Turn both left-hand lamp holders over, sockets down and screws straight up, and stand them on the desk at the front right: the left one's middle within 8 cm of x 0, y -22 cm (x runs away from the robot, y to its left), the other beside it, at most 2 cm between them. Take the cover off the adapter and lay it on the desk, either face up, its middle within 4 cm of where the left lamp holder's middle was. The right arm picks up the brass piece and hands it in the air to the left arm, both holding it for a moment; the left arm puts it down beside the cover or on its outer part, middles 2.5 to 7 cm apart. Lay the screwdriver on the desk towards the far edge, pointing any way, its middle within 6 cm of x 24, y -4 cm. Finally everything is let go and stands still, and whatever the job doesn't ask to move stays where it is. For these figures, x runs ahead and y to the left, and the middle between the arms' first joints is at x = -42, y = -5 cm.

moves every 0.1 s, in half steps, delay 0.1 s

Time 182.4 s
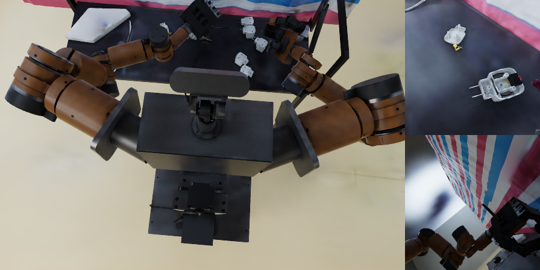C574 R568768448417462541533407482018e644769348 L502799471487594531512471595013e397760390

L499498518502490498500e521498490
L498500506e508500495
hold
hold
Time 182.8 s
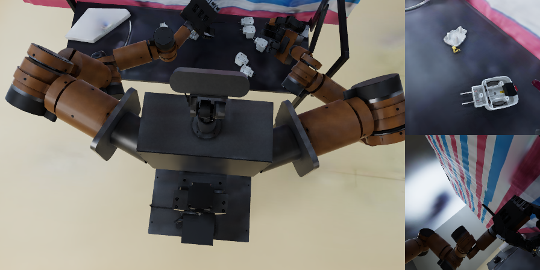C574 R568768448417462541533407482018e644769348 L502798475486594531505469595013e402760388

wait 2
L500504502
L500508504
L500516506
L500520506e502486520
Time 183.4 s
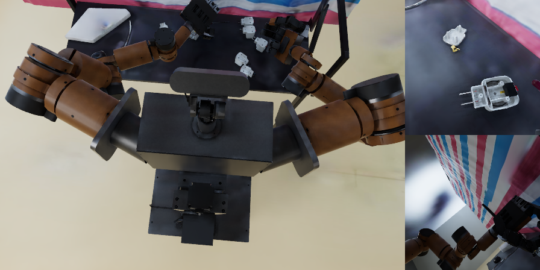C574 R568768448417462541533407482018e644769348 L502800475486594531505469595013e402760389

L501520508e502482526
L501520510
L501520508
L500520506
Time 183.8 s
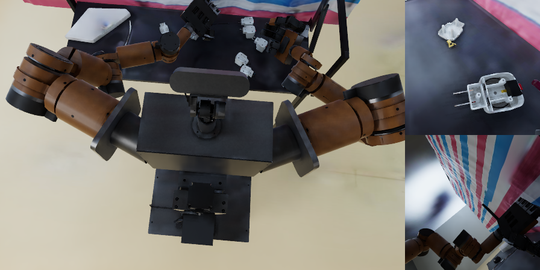C574 R568768448417462541533407482018e644769348 L502804477486594531505469595013e404757391

L500522506e509486513
L501522508e511482517
L501520508
L500520506
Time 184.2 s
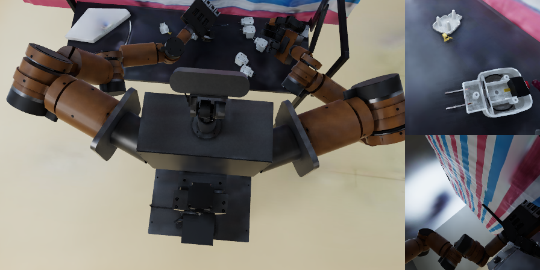C574 R568768448417462541533407482018e644769348 L502809478486594531505469595013e407755393

L500520506
L500518506
L500512504e515484511
L500508504e511484513
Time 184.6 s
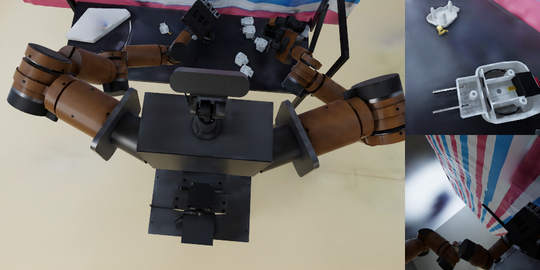C574 R568768448417462541533407482018e644769348 L502814479486594531505469595013e411753392

L500504502500502502529
L500500500500502500529
L500500500500500500508
hold
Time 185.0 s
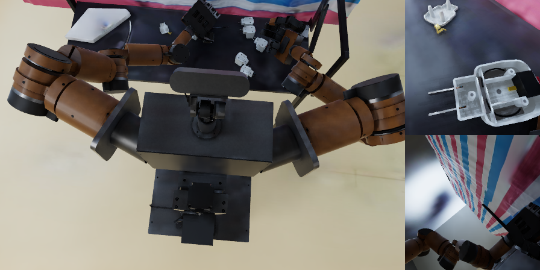C574 R568768448417462541533407482018e644769348 L502814480486594531506469595042e412752394

hold
hold
L502484500
L502468498
L503440488
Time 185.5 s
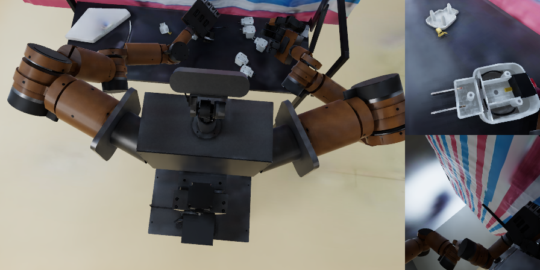C574 R568768448417462541533407482018e644769348 L502812480486594531506469595042e410752395

L504418478
L503416466
L501418458
L501444466
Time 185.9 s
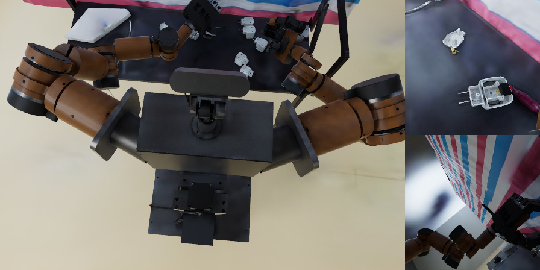C574 R568768448417462541533407482018e644769348 L503795474485594531506469595042e401753398

L500468476
L499484488
L500498496
L500500498
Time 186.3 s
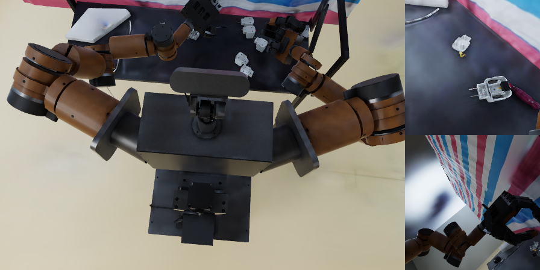C574 R568768448417462541533407482018e644769348 L503788469486594531506470595042e398752400

hold
hold
hold
hold
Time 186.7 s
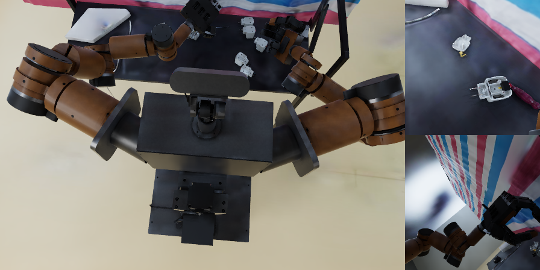C574 R568768448417462541533407482018e644769348 L503788469486594531506470595042e398752400

hold
hold
hold
hold
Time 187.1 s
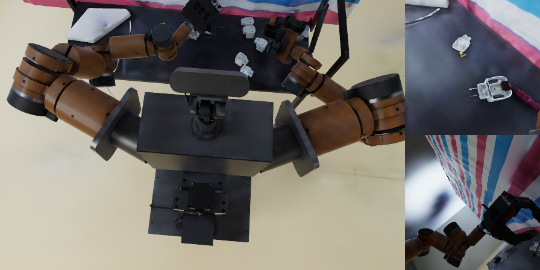C574 R568768448417462541533407482018e644769348 L503788469486594531506470595042e398752400

hold
hold
hold
hold
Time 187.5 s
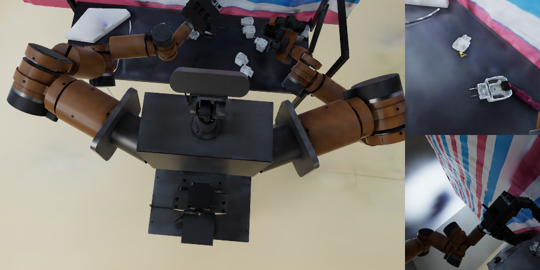C574 R568768448417462541533407482018e644769348 L503788469486594531506470595042e398752400

done
